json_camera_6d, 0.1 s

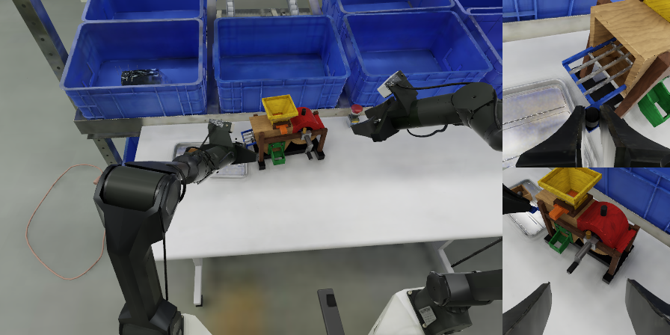R 264 -108 705, -58 1 81, 65 -59 48, 59. L -31 -58 857, 39 -25 89, 92 17 -36, 11. Camera 733, 0 -63 -78
{"right": {"position": [0.264, -0.108, 0.705], "rotation": [-0.483, -0.808, -0.338, 0.652, -0.589, 0.478], "gripper": 0.059}, "left": {"position": [-0.031, -0.058, 0.857], "rotation": [0.060, -0.953, -0.295, 0.918, 0.169, -0.359], "gripper": 0.011}}

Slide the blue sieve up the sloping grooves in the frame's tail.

{"right": {"position": [0.264, -0.108, 0.705], "rotation": [-0.483, -0.808, -0.338, 0.651, -0.589, 0.479], "gripper": 0.060}, "left": {"position": [-0.025, -0.060, 0.858], "rotation": [0.047, -0.957, -0.285, 0.924, 0.150, -0.351], "gripper": 0.000}}
